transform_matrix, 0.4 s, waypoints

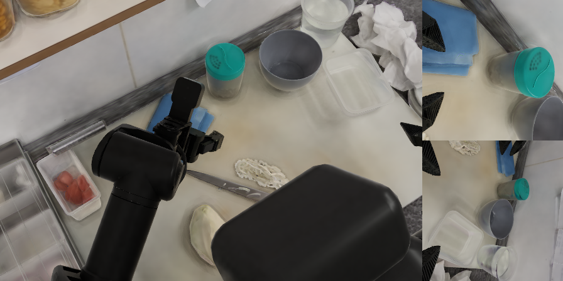R 265 -454 190, 75 28 -60, 36 -93 3, 95. L 487 -125 63, 37 -52 -77, -81 -58 0, 59. Camera 27 129 1066, 38 -23 -90, -52 -85 0
right matrix: 0.552 0.364 0.750 0.265 0.238 -0.931 0.277 -0.454 0.799 0.026 -0.600 0.190; gripper: 0.095
left matrix: 0.448 -0.812 0.374 0.487 -0.624 -0.584 -0.519 -0.125 0.640 -0.001 -0.769 0.063; gripper: 0.059

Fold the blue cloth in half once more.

left matrix: 0.444 -0.817 0.367 0.484 -0.630 -0.577 -0.520 -0.125 0.637 0.000 -0.771 0.035; gripper: 0.032
